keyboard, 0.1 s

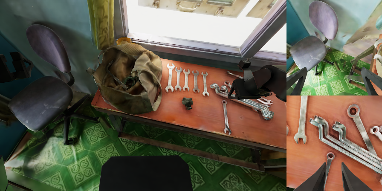R 371 444 257, -3 98 17, 100 2 3, 28. L -392 291 265, -17 65 74, 97 0 23, 99. Base. Camera 501, 1 87 50, 100 -1 0

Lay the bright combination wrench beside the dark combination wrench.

R> d14 k1 q5 l1 x1 L> x1
